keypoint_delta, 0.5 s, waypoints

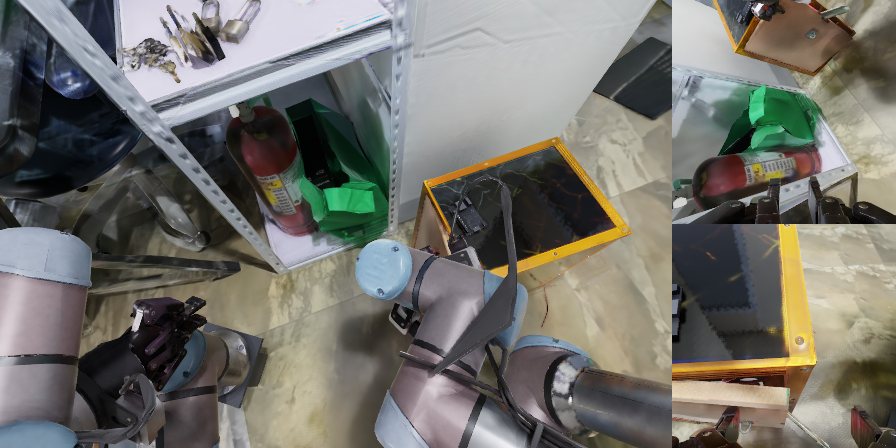R 148 686 164, 46 88 11, 24 0 -97, 88. L -270 474 89, 26 71 66, -21 71 -68, 26. Camera 1061, -12 90 42, 99 13 0

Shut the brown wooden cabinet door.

R512500501500500501501500502 L500500500501497503499503497
